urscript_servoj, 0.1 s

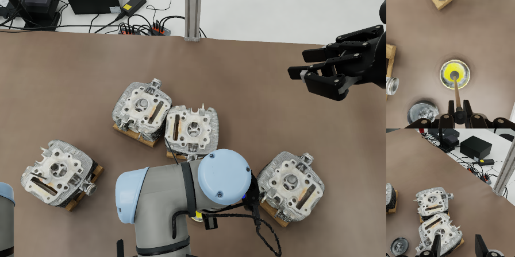R joints 63 -65 133 -74 124 23, 475 -208 519, 45 55 -70, 77 -63 0, 43. L joints -18 -150 -97 -66 -100 1, 289 -72 190, 0 2 -100, -98 -19 -1, 15. Camera 210 -29 846, 40 -1 -92, 4 -100 3
servoj([1.0980, -1.1304, 2.3226, -1.2918, 2.1607, 0.3995]) # right
rq_move(129) # right
servoj([-0.3140, -2.6151, -1.6884, -1.1556, -1.7390, 0.0210]) # left
rq_move(213) # left

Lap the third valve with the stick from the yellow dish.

servoj([-0.3095, -2.6004, -1.6679, -1.1889, -1.7354, 0.0174]) # left
rq_move(255) # left
